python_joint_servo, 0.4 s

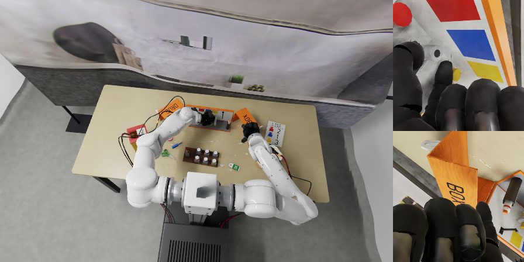R joints -93 -37 71 -119 -71 8 30, 447 -255 166, 7 0 -100, -100 6 -7, 66, tips -66 -123 188, -48 -207 192, -25 -129 97, -21 -133 86, 2 -125 79. L joints 37 -77 -18 -45 130 -15 34, 601 -10 72, 58 6 -81, 14 -99 2, 22, tips -34 133 200, -14 159 193, -20 121 109, -9 124 99, 0 122 84. Camera -181 10 1372, 46 3 -89, 10 -100 1
right.servo_j([-1.626, -0.638, 1.239, -2.069, -1.242, 0.131, 0.531])
right.gripper.move(0.066)
right.move_thumb(-0.066, -0.123, 0.188)
right.move_index(-0.048, -0.207, 0.192)
right.move_middle(-0.025, -0.129, 0.097)
right.move_ring(-0.021, -0.133, 0.086)
right.move_little(0.002, -0.125, 0.079)
left.servo_j([0.645, -1.350, -0.312, -0.784, 2.263, -0.256, 0.599])
left.gripper.move(0.022)
left.move_thumb(-0.034, 0.133, 0.200)
left.move_index(-0.014, 0.159, 0.193)
left.move_middle(-0.020, 0.121, 0.109)
left.move_ring(-0.009, 0.124, 0.099)
left.move_little(0.000, 0.122, 0.084)

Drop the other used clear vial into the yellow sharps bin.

right.gripper.move(0.068)
right.move_thumb(-0.065, -0.123, 0.188)
right.move_index(-0.047, -0.206, 0.192)
left.servo_j([0.625, -1.387, -0.304, -0.702, 2.270, -0.236, 0.632])
left.gripper.move(0.000)
left.move_thumb(-0.029, 0.137, 0.199)
left.move_index(-0.011, 0.154, 0.190)
